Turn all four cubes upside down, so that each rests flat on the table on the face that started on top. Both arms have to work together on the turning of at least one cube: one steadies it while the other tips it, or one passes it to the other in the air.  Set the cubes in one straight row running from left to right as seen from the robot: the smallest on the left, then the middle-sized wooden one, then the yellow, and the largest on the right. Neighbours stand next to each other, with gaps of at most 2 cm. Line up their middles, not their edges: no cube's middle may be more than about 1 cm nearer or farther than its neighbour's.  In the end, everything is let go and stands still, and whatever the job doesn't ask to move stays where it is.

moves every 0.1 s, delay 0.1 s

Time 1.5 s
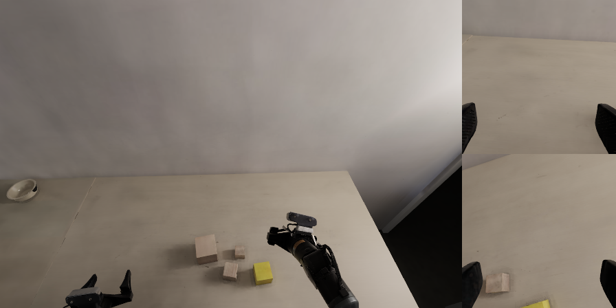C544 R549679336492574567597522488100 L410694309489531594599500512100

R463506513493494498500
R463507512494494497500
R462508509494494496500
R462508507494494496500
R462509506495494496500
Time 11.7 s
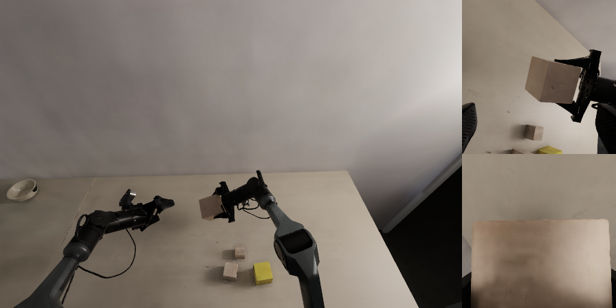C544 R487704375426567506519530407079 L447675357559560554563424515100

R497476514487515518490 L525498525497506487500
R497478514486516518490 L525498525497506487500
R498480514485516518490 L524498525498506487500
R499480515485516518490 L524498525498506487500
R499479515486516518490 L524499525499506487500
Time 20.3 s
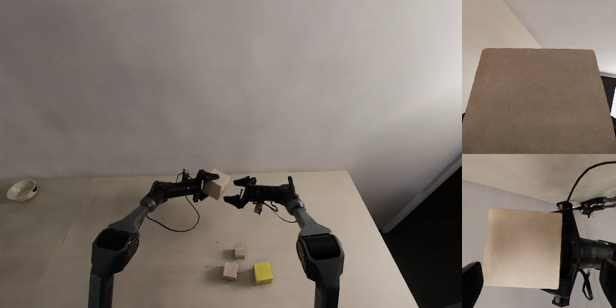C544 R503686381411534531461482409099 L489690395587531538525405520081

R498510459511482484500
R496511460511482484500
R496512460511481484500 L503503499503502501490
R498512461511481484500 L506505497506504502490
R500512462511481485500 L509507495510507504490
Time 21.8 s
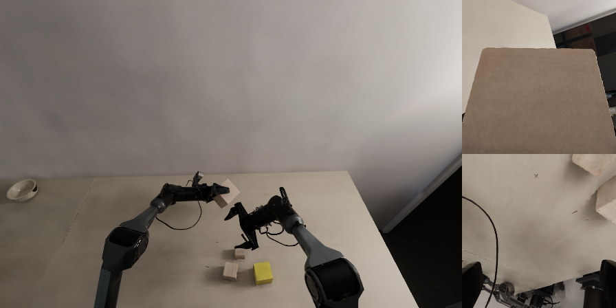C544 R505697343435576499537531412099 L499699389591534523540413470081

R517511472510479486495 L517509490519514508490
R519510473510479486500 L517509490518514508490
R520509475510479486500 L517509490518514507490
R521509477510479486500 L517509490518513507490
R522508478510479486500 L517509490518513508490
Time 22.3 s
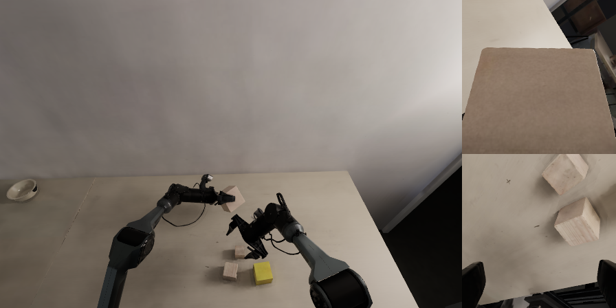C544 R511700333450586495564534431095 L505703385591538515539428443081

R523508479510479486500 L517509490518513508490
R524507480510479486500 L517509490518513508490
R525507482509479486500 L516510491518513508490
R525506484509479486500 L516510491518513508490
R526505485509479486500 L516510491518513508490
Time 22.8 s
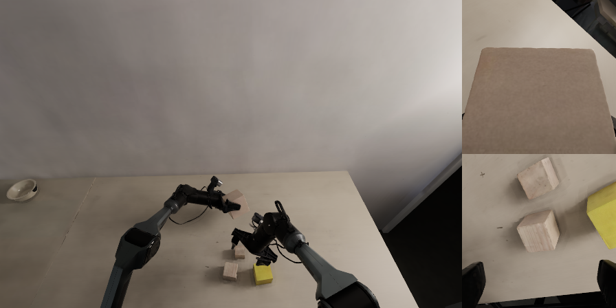C544 R517702326466594496585529456095 L510708381589545508533448421081

R527504485509478486500 L516510491518513508490
R527504487509478486500 L516510492518513508490
R527504488509479485500 L516510493518513507490
R528505490508479485500 L516510493518513507490
R528505492508479485500 L515510492518513508490
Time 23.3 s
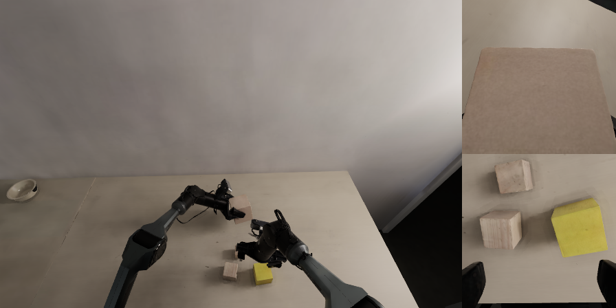C544 R526703321482598501597517486095 L516712377586552503520471406081

R525509494507481487500 L514508493517511507490
R521512495507484489500 L513507495515509506490
R518512497506487491500 L511505497513507505490
R512508500505491494500 L507503501509504503490
R508507502503495496500 L505501504507502502490
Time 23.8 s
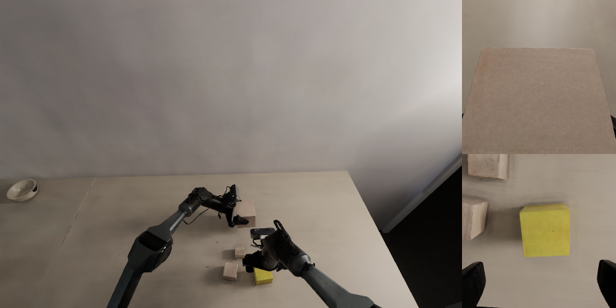C544 R533707318496600505600504508095 L521716373582558499506490401081

R505508502502497498500 L504500505506501502490
R504509502502498498500 L504500504506501502490
R504511502501498498500 L505501502506501502490
R504511501 L506501502506501502490
R504511501 L505501502505501502490
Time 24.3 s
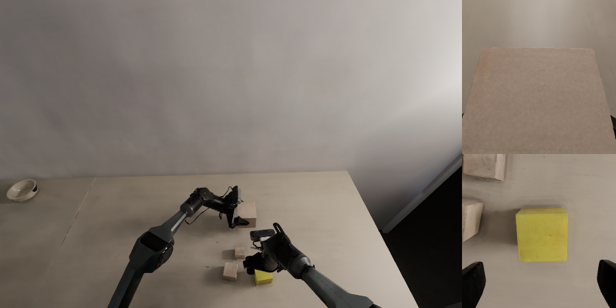C544 R534709318496600507599503511095 L522717373580560499502496400081

R505508501 L504500503504500501490
R505506501 L503499504503499501490
R505504501 L502498505503498500490
R504504501 L502498505503498500490
R504504500 L502498505
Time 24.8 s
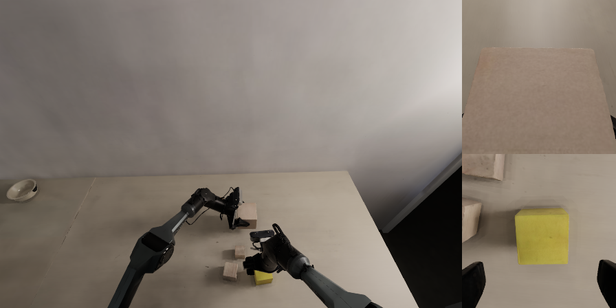C544 R534710318496600507599503511095 L522718372580561498500498400081

R505504501 L502498503
R504503501 L501498502
R502502500 L501498501
hold
hold
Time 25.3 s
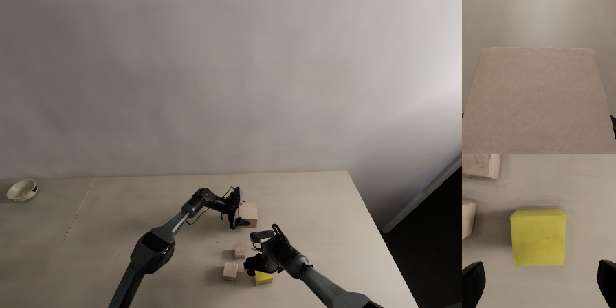C544 R535711318498600508599501512095 L523718373580561501501500400081

hold
hold
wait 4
R499507501 L499504500
R498515503 L499509500
R497526504 L498516500
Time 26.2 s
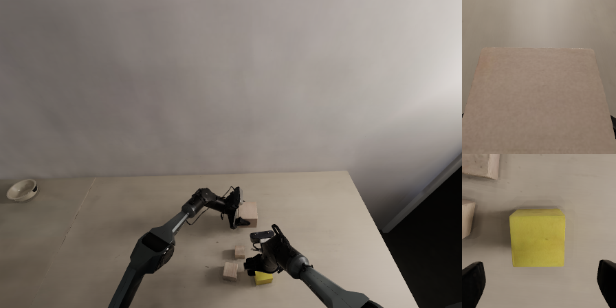C544 R535713318498600507599501513095 L523718373579561501501500400081

R497531505 L498520500
R498524504 L498519500
R498521504 L499520499
R498518503 L498520499
R499518502 L498518499
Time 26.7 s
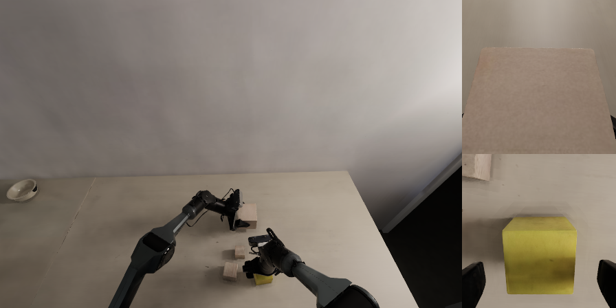C544 R534723320499600507599501513095 L522722373580561502501502400081

R499516502 L498517499
R500511502 L499514499
R500509502 L499513499
R500508501 L499513499
R500508501 L499513499
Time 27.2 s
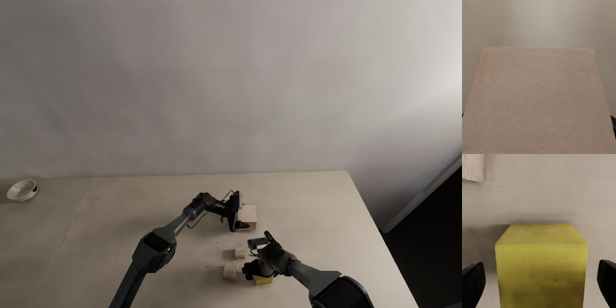C544 R534729320498600507599501513095 L522725374580561502501502400081

R500508501 L499513499
R500509501 L499512499
R500507501 L499510499
R500504501 L499508499
L499508498
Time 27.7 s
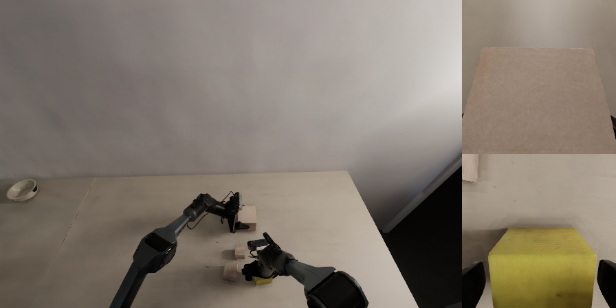C544 R534732320498600507599501514095 L522727374579561502501502400081

L499507498
L499508498
L499507498
L499505499
L499504499
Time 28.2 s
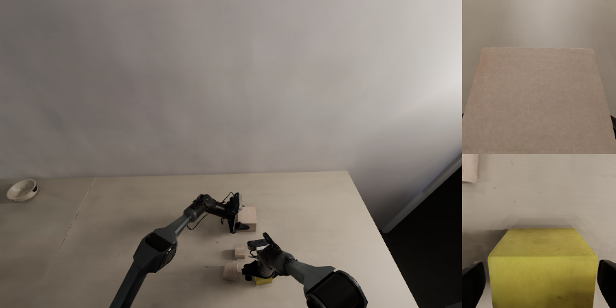C544 R533732320498600508599501513095 L522728374580560502502501400081

L499503499
L499503499
L499503499
L499503499
L499503499
L499503499
L499503499
L499503499
L499502499
L499502499
L499502499
L499502499
L499502499
L500502499
L500502499
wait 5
R500500500500499500460 L499501500499500501520
R500500500500499500460 L499501500499500501520
R500500500500499500460 L500501500499500500516
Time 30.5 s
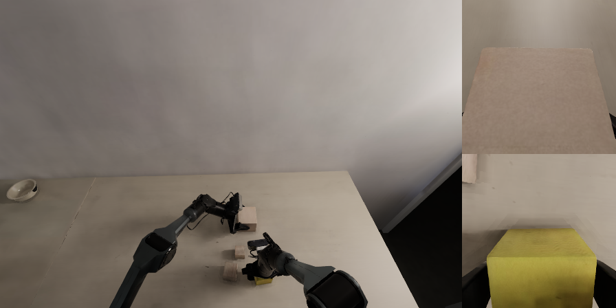C544 R534732320498600507599501513070 L522729373580560501501500400090

R500500500500500500460 L501496502
R500500500500500500460 L502493503
R500500500500500500460 L502492503
R500500500500500500460 L502493502
R500494500 L497483502
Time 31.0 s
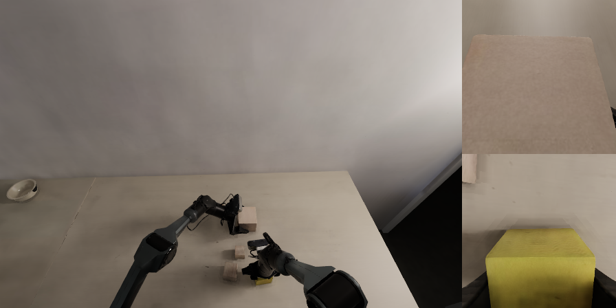C544 R534732320498600507599501513059 L522730373579561500501499400099

R500489500 L492473501
R500483500 L486464499500500500500
R499478500 L481461498498499500500
R499479501 L480467497496498501500
R494475500501499503490 L479469491489495500500
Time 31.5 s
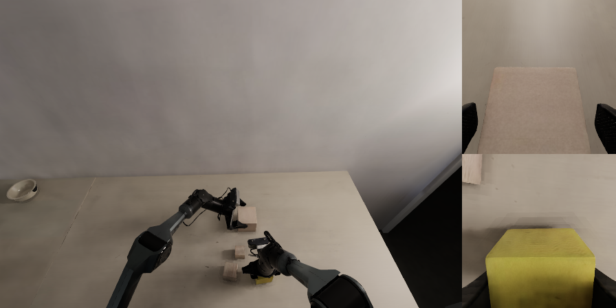C544 R534729321499600508599500513059 L519717373581559501501500400099

R490470499502498507490 L479469485483492499500
R485469499503498510490 L480472481479489497500
R482470498503498512490 L482475480478488497500
R481472498504498513490 L485479479477488496500
R481473498504497514490 L487481479476488496500
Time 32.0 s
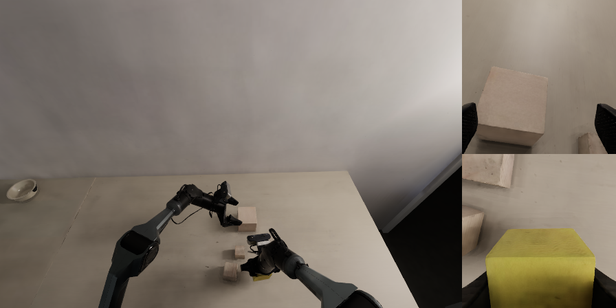C544 R530719320489599511598509516059 L512704367582557498513478403099

R481473499505497514490 L488482479476488496500
R481473499505497514490 L488482480476488496500
R481473499506497514490 L488482480477488496500
R482473500506497514490 L488482480477488496500
R482474500507498514490 L488483480477488496500
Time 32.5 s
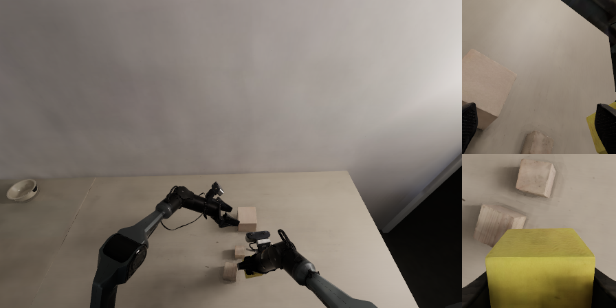C544 R523710320472594516595525521059 L507695359585552495527449418099

R483474500508498513490 L488483481477488496500
R484474501508498513490 L488483481477488495500
R484474501508498513490 L488482481477488495500
R484474501508498514490 L488482480477488496500
R485473502508498514490 L488482480477488496500
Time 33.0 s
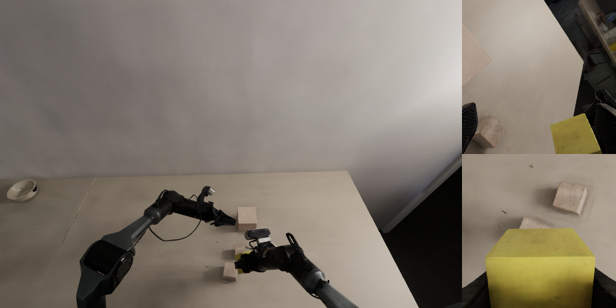C544 R517700321456586524589538527059 L503687352589545496535425444099

R485473502508498513490 L488483480477488496496
R486472502509498513490 L488483480476488496500
R487472502509499513490 L488483481476488496500
R487471502509499513490 L489483481477488496500
R488471503509499513490 L489483481477488496500
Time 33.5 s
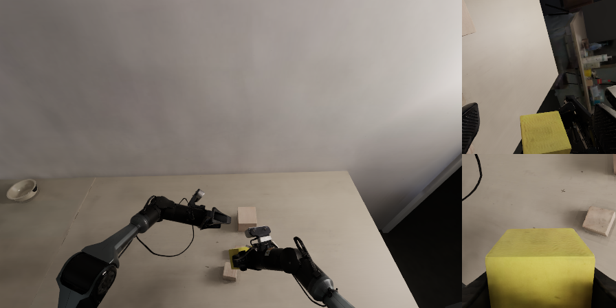C544 R512691321442575531581548534059 L499678344592540498538411476096

R488470503509499513490 L488483480477488496500
R489470503510500513490 L488484481477488496500
R490469503510500513490 L488484482477488496500
R491469503510500513490 L488484482477487496500
R491469502510500513490 L488484482477487496500
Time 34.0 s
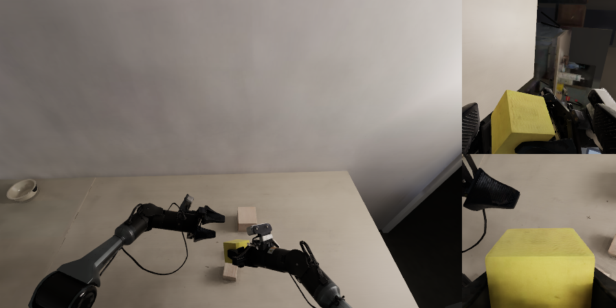C544 R508681323431561539572556541059 L494670337594535502534407510096

R492468502510500512490 L488485483477487496500
R493468502510500512490 L488485484477487496500
R494468502510501512490 L488486485477487497500
R495468502510501512490 L488486485476486497500
R496470502509501511490 L488486485477486497500
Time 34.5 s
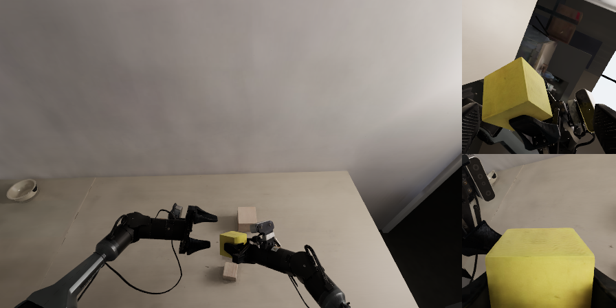C544 R505670324423544546563560548059 L490661329595531508525413543096

R496472501509500511490 L488488485477487497500
R497476500508501509490 L489491488480489498500
R498478500507501508490 L490494490483490499500
R498484499505500506490 L492500495489493500500
R498489497503499504490 L495504499494496501500
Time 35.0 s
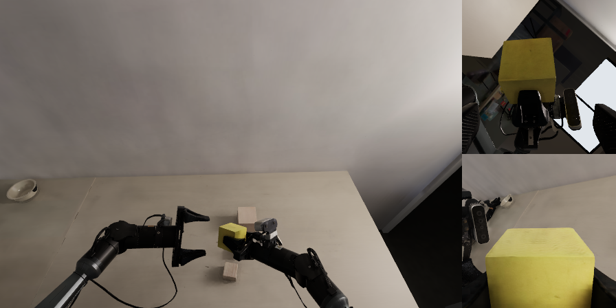C544 R504662326420531552558562553059 L487653323595529514512427568096

R498492496501499503490 L497507502498497502500
R498493495 L497507502
R498493495 L497507502
R498493495 L497507502
R498495496 L498506502
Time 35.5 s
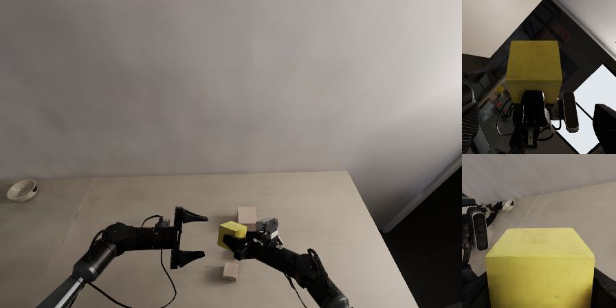C544 R504661326420529553558562554059 L486654322594530515511429570096

R498497497 L499504501
R498498498
R498499498
R499499498
R499500499
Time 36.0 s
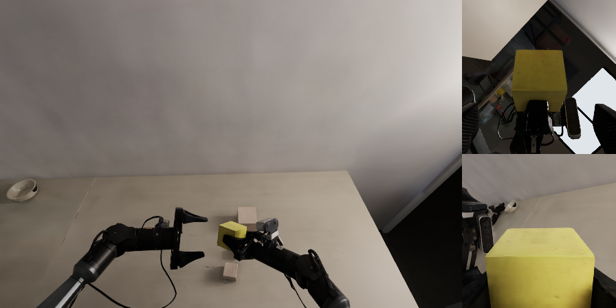C544 R504660326420528552557562554059 L485655323594531516511430570096

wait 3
L507500502499501500500
L513501503
L524504506499502499500
L531504508
L535505509
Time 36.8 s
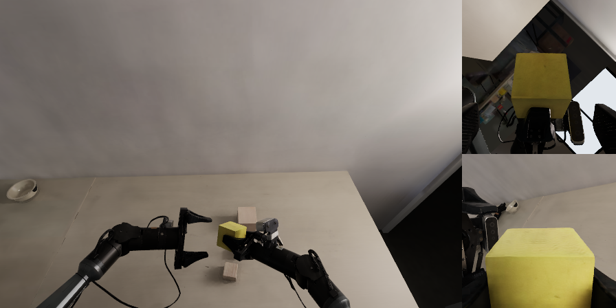C544 R504660326419527552556563554059 L490657323594532515512431571096

L536505508
L532504507
L527503506
L520500505
L515499504
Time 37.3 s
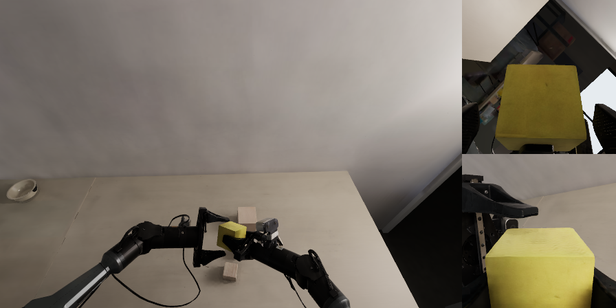C544 R504660326419527552556563554059 L501660325594532514513431571096

L511498503
L509498502
L508498502
L508497502
L507497502500501499460
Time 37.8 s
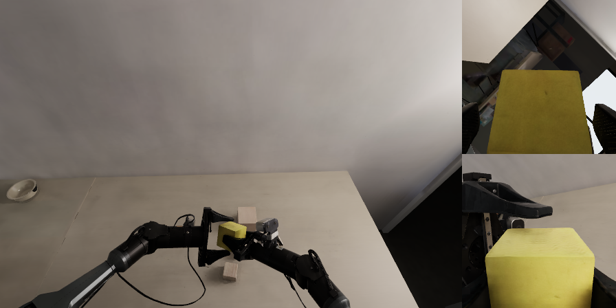C544 R504660326419527552556563554059 L504661326594532515512431571096

L505497501500501499460
L504497501500501499460
L504497500500501499460
L504497500500501499460
L504497500500501499460
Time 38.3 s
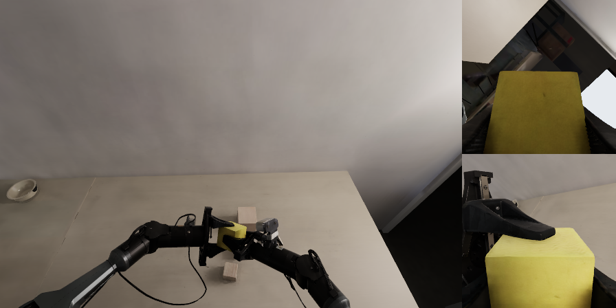C544 R504660326419527552556563554059 L505661326594532514512431571060

L504497500500500499460
R499500499500499500535 L503497499
R499500499500499500535 L502497499
R499500499500499500528 L502498499
R501500501500500499508
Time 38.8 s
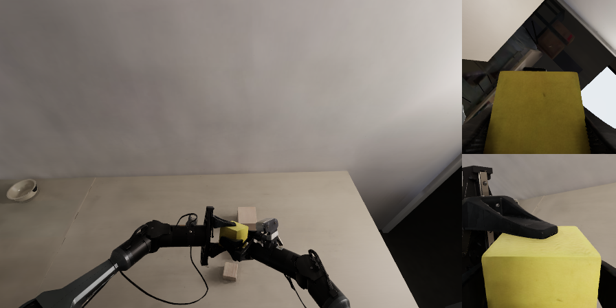C544 R504660325419527552556563555088 L506660326594531514512430571060

L498502501
L498502501
L498502501
R505497498 L498502500
R509496495 L498502500
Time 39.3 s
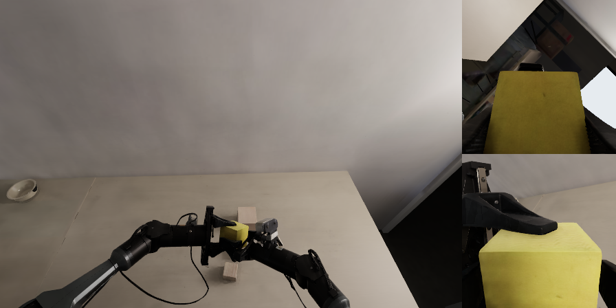C544 R504660325419528551556563554092 L506660326594530514512430571060

R516493491 L498502500
R521491488 L499502500
R525491485 L499504503504502501490
R526492483 L499507506509505501490
R523498481496499498500 L499512511514508502490
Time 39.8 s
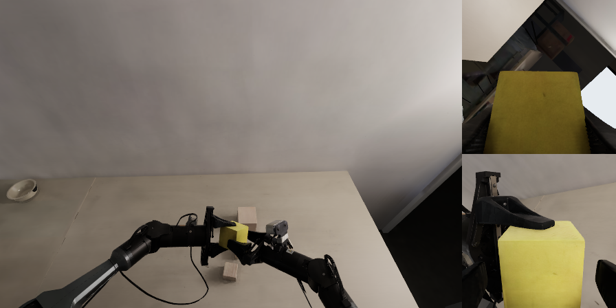C544 R511657322419527552556562555092 L506661327594531514513429570060

R519503479491497496500 L500514513518511503490
R512509481487497494500 L501514514521512503490
R506510484486497492500 L501512515523513503490
R503511488486499491500 L501512515523513503490
R503512491486500490500 L500513515523514503490
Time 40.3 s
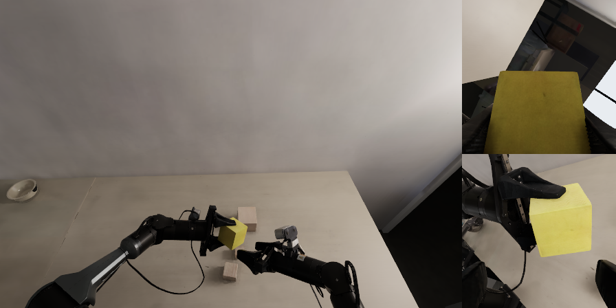C544 R516659314419540543558566547092 L505668333594533509524416549060

R502514493486501490500 L500514514523514503490
R501514495486502489500 L500514514524514503490
R500514499487504488500 L500514514524514503490
R499512503488506487500 L500514514524514503490
R497509507491507488500 L500514515523514504490
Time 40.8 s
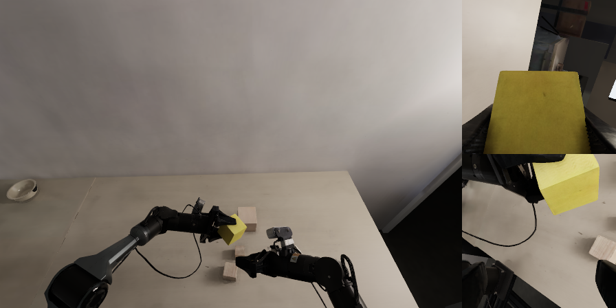C544 R516665310427560533568565534092 L505675339594535503534408518060

R496506511494509489500 L500514515523514504490
R494506512495509489500 L499515515523514504490
R493506511495509488500 L499515514523514503490
R492508509495509487495 L499515514523514503490
R492511508495509487495 L499515515523514503490
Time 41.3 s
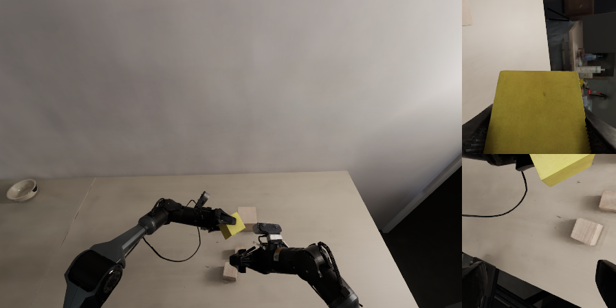C544 R513670312443577528582554520092 L505682346592540499539409484060

R492512506495509486495 L499514515523514503490
R492514504495509486500 L499514515523514503490
R493515503495509485500 L499515515523513503490
R493515504496509485500 L499515515523513504490
R492518504497510485500 L499515515523513504490
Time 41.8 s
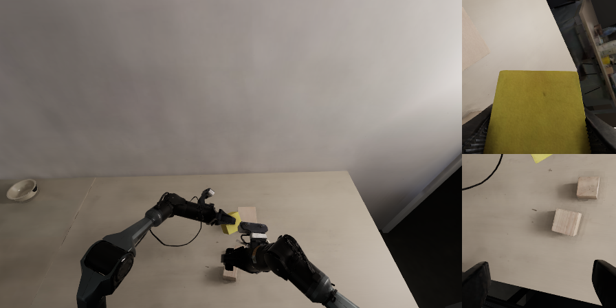C544 R510677313464590525593536506087 L505690352589545496538421451060

R492520504498510486500 L499515516523514504490
R491522504500511486500 L498515516523514504490
R491523505501511486500 L498516516522514504490
R490524506504511487500 L498516516522513503490
R490525506505511488500 L498516516522513503490
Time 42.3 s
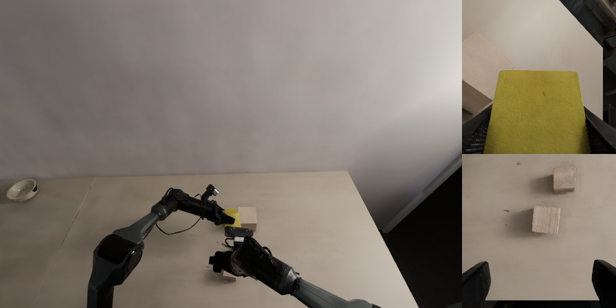C544 R506687313488596525599514493087 L504697359586551496531442424060

R490525506506509490500 L498515516523513503490
R491526506507508492500 L498515517523513504490
R493527506506506495500 L498516518523513504490
R496529505505504496500 L498517519523512504490
R497531505503501499500 L498519520523512504490
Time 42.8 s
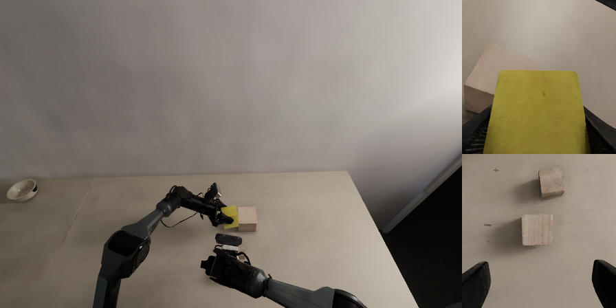C544 R503698315505595531598500482087 L504704365583556496517468407060

R498531505 L498519520523512504490
R498521504 L498513514516508503490
R498517504 L498514511512506502490
R498514504 L499514509510505502490
R499515504 L499515510510505502490
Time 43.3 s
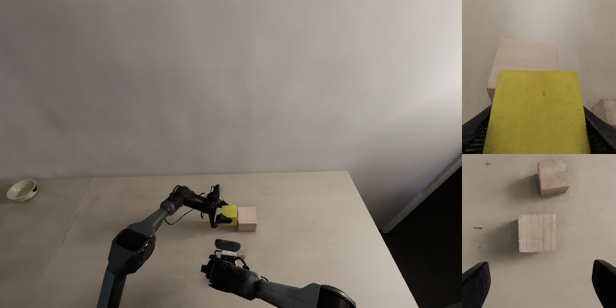C544 R503708315507595532598499482087 L504712370580559499505491401060

R500514504 L499513509509504502490
R500509504 L499508506506503501490
R500507504 L499506504504502500490
R501506504 L500505503503501500490
R501507503 L500506503
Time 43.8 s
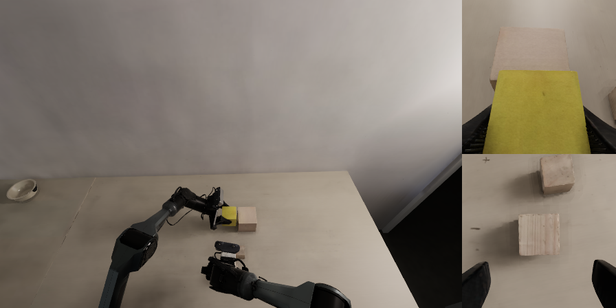C544 R502712316506594532598500482087 L503717372579561500501498400060

R501508503 L500508503
R501508503 L500509502
R501507503 L500508501
R501504503 L500505500
R501503503 L500502500
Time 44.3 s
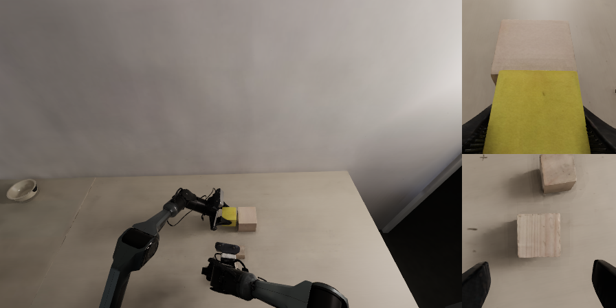C544 R502715316506594532598500482087 L503720373579561501501500400060

R501502503
R501502503
R501502503
R501501502
hold
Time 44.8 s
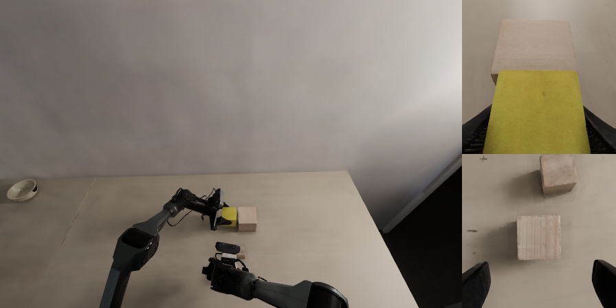C544 R503715316506594533598500482087 L503720373579561501501500400060

hold
hold
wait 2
R500506503 L499504500
R500513506 L499507500
R500523510500499499500 L499513500
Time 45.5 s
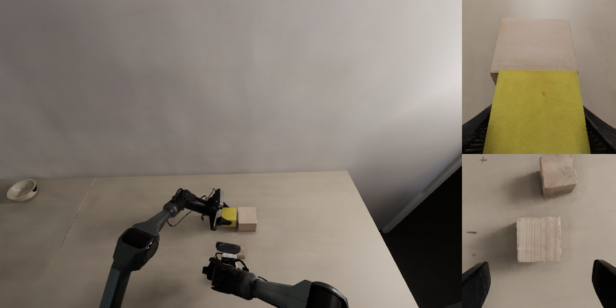C544 R503716317506594533598501482087 L503721373579561501501500400060

R500528511 L500515501
R500522509 L500511501
R500519508 L500509501
R500517507 L500508501
R500517506 L500508501
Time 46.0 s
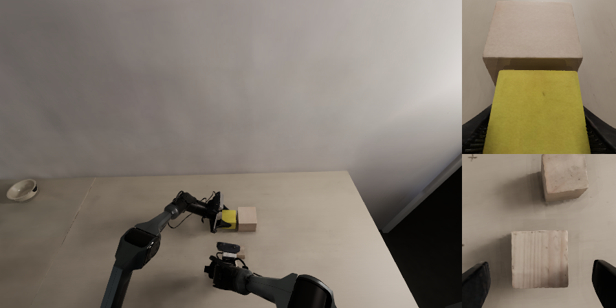C544 R503725321506594533598500482087 L503725373579561500501500400060

R500515505 L500508501
R500510503 L500505500
R500508503 L500504501
R501508502 L500504501
R501509503 L500504501
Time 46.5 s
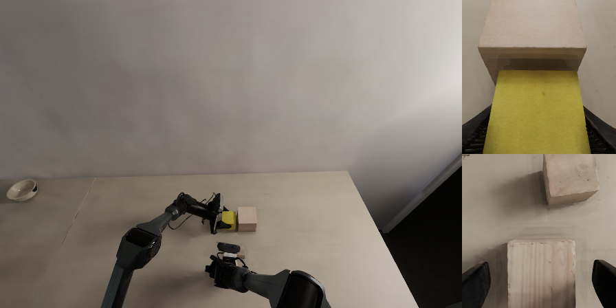C544 R503730323506594533598500483086 L503728373579561500501500400060

R501509503 L500504501
R501509503 L500503501
R500506502 L500502501
R500503500
hold
